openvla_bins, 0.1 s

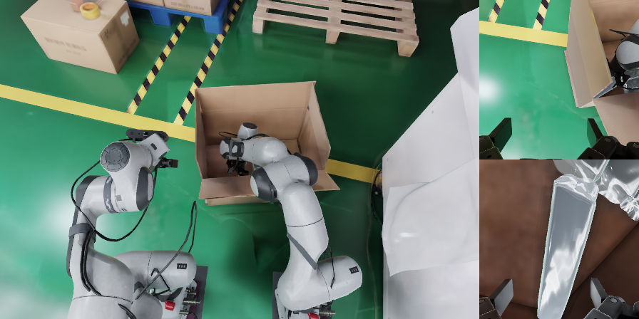R -27 99 1524, -21 73 65, 60 62 -50, 88. L -282 12 1011, 2 5 100, 100 7 -3, 88. Camera 1464, 1 -50 -86

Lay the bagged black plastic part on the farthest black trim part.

127 129 127 128 132 130 254 128 128 128 128 128 128 255
